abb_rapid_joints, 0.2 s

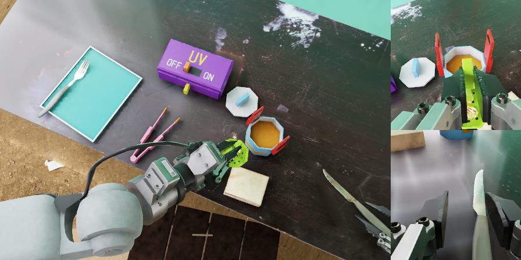R joints -1 23 -66 63 73 27 -58, 530 -304 47, 41 83 -38, 90 -44 2, 37. L joints -3 -39 50 -115 -84 24 -27, 562 7 162, 67 -51 -53, -61 -80 1, 9. Camera 368 34 863, 28 8 -96, 28 -96 0
T_ROB_R: MoveAbsJ [-1.0,23.1,-66.1,62.5,73.4,26.5,-58.5], vmax, fine, tool0;
T_ROB_R: g_MoveTo 37.3;
T_ROB_L: MoveAbsJ [-2.8,-39.0,50.4,-114.7,-84.5,23.8,-27.1], vmax, fine, tool0;
T_ROB_L: g_MoveTo 8.7;

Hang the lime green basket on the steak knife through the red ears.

T_ROB_R: MoveAbsJ [-2.5,23.4,-65.8,59.1,76.1,28.2,-61.2], vmax, fine, tool0;
T_ROB_R: g_MoveTo 37.5;
T_ROB_L: MoveAbsJ [-4.2,-39.5,51.9,-115.0,-85.6,23.1,-28.7], vmax, fine, tool0;
T_ROB_L: g_MoveTo 0.0;
